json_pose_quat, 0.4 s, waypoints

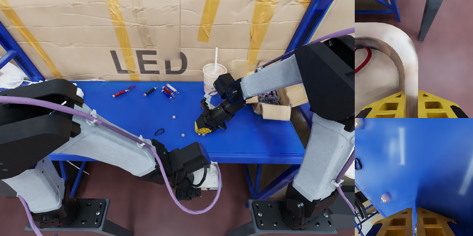R 281 -73 11, -13 68 -73, 6 -73 -69, 0. L 79 -62 -28, -2 -48 -88, -100 1 2, 5. Camera -89 -7 542, 63 2 -78, 1 -100 -2
{"right": {"position": [0.281, -0.073, 0.011], "rotation": [0.367, -0.927, -0.051, 0.049], "gripper": 0.000}, "left": {"position": [0.079, -0.062, -0.028], "rotation": [0.182, 0.684, -0.687, 0.167], "gripper": 0.005}}

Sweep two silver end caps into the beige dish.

{"right": {"position": [0.249, -0.067, 0.012], "rotation": [0.353, -0.933, -0.068, 0.030]}, "left": {"position": [0.079, -0.062, -0.029], "rotation": [0.177, 0.683, -0.689, 0.168], "gripper": 0.000}}
